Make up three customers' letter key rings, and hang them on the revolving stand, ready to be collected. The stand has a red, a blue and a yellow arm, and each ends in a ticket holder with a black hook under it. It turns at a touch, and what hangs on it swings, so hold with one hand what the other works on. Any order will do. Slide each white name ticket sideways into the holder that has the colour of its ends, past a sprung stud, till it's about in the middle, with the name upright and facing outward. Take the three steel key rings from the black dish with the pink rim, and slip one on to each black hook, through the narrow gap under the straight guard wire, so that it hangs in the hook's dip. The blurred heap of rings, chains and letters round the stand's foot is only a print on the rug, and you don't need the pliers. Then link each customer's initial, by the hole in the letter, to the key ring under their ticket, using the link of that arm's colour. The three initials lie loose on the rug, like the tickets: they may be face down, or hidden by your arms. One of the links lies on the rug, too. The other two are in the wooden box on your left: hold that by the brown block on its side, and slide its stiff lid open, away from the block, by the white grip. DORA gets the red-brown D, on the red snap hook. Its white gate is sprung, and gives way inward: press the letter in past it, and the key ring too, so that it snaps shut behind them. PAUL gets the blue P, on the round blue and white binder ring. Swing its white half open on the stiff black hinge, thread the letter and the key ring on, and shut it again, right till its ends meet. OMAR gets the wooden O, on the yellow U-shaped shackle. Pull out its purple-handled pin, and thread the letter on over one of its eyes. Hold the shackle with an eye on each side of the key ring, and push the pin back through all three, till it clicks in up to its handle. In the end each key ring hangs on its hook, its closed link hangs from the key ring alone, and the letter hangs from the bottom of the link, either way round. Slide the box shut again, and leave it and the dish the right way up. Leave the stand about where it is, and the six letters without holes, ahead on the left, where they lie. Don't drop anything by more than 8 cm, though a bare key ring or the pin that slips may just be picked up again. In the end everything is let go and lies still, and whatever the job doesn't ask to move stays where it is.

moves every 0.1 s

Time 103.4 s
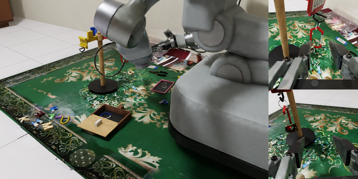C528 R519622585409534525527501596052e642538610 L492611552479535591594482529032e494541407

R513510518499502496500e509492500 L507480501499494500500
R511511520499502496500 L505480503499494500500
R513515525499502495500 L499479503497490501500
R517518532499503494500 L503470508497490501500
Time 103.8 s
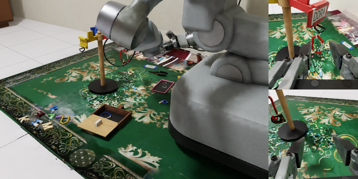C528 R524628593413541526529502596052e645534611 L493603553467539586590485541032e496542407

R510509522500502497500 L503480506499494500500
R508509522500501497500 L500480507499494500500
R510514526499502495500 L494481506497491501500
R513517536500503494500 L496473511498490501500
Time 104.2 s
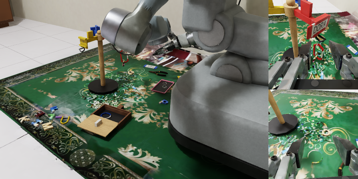C528 R529634602416547528532502595052e645531613 L492595555457542580585488552032e498548410

R507510522500501497500 L497482508499493500500e510517511
R507511523500502496500 L495483510499493500500e511519515
R509516527499502495500 L489484510496490501500
R511518535499503494500e503497500 L489478515497490501500
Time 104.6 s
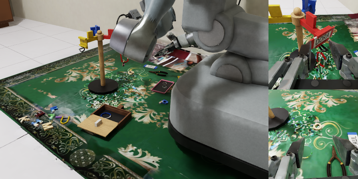C528 R532640611420553528534502594052e645529614 L489589559447545572578492562032e502556418

R507511525500502496500e503499499 L492484510499494501500
R507512523500502497500 L489489511499493501500
R510518525499502495500 L484491513497490501500
R511521533499503494500 L482488518497489501500
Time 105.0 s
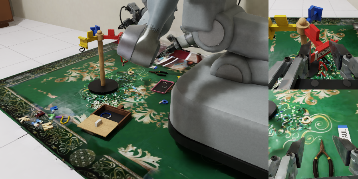C528 R536646620424558529537501593052e645529614 L485584564438547563570495572032e506565430

R505511523500502497500 L488493510498493501500
R506513523500502496500 L487497511498493501500
R508519524499502495500 L481500513496491501500
R509520531499503495500 L480498517497490501500e520517540
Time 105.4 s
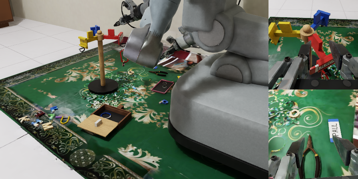C528 R539653629429564530539501592052e644530614 L479582569431548554561499579032e510571442

R506513522500502497500 L485499510498493501500e518512526
R505511518500501497500 L494503503499497500500
R505513514499501497500 L497503499
R505511516500502497500
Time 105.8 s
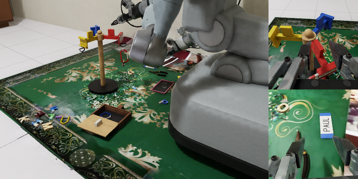C528 R541658635432567530541500591052e643531614 L476582571428548551558500582032e514573447

R504509513
R503507511500501498500
R503506509
R501504508 Le506502501
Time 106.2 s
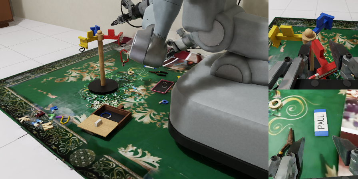C528 R542662638434569531542499591052e642533614 L476582571428548550558500582032e514573447

R502505507500501499500 Le506502501
R502504508
R502504508500501499500
R501502506
